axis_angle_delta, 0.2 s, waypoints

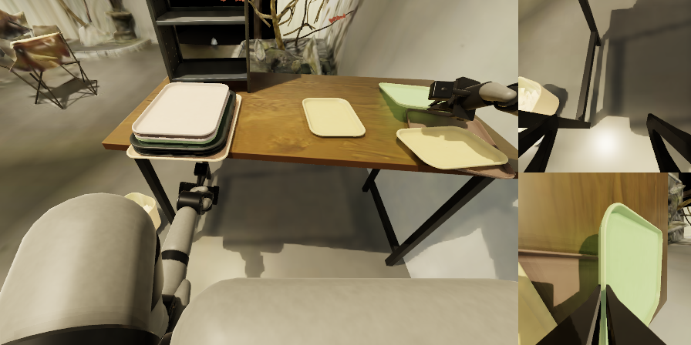R 642 -459 69, 73 19 -66, 68 -16 71, 5. L 584 279 -254, 73 14 -67, 1 -98 -19, 89. Base. Camera 63 59 375, 70 0 -71, 0 -100 1

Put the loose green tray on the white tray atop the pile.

right position: -1.3 4.9 0.3; rotation: -0.23 0.35 0.91 1.4; gripper: 0.0
base: 0.0 0.0 0.0
